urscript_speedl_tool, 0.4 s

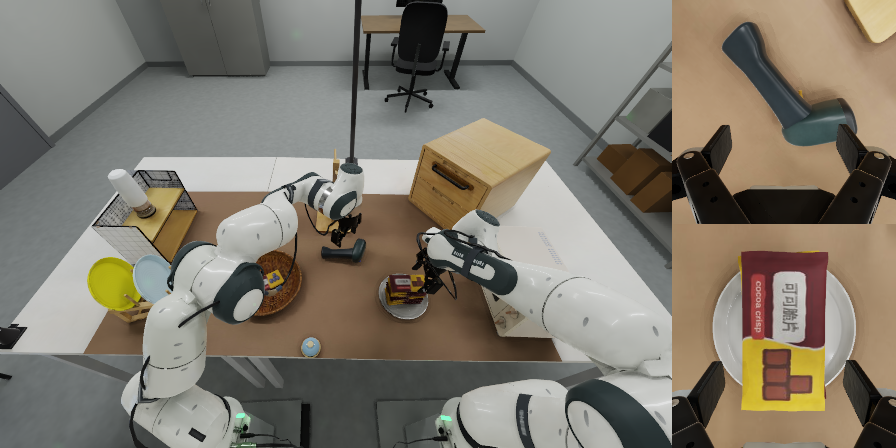R 276 851 468, -34 94 -2, -2 1 100, 87. L 32 849 649, -3 100 -1, 66 3 75, 87. Camera 964, -1 76 65, 100 1 0

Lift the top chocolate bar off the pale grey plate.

speedl(in_tool([-0.011, 0.001, 0.025, 0.00, 0.00, 0.00]), a=5) # right
rq_move(2) # right
speedl(in_tool([-0.001, -0.002, -0.002, 0.00, 0.00, 0.00]), a=5) # left
rq_move(1) # left
